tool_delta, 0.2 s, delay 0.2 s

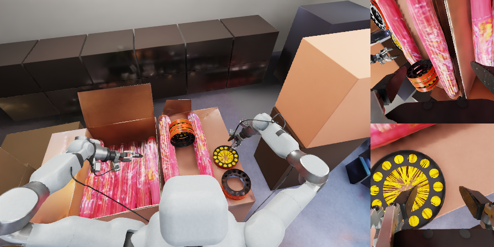R 249 1031 707, -46 88 12, 24 -1 97, 72. L -291 883 530, 63 71 31, -77 62 13, 100. Camera 1839, -3 75 66, 100 3 0

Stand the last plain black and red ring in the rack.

R489499523500500500501 L500500500500500500501
